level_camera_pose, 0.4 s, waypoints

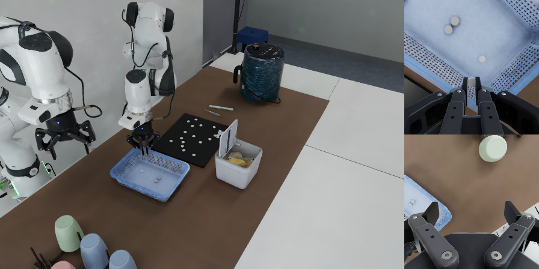R -374 622 689, 0 100 0, -95 0 -30, 88. L -221 846 966, -1 100 0, -98 -1 -22, 13. Camera 943, 1 62 79, 100 -1 0
R406655422500600500405500470088 L445711491499600500402499478013

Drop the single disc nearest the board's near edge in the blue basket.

L444722484500600500402500478000
